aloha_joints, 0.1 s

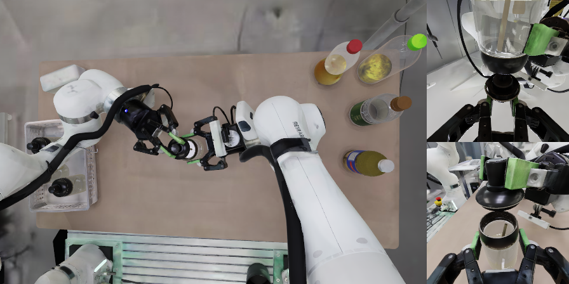R joints 11 11 4 -129 82 104 -137, 438 -39 141, -21 95 -24, 98 22 0, 63. L joints -6 34 -15 -100 -83 73 -45, 446 -29 239, -56 -78 26, 81 -58 1, 27. Camera 449 -206 852, 1 14 -99, 0 -99 -14
[-0.098, 0.594, -0.259, -1.741, -1.451, 1.266, -0.782, 0.33, 0.194, 0.190, 0.071, -2.253, 1.438, 1.811, -2.387, 0.76]

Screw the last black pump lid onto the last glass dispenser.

[-0.099, 0.593, -0.263, -1.749, -1.463, 1.269, -0.780, 0.00, 0.194, 0.190, 0.071, -2.253, 1.438, 1.811, -2.387, 0.28]
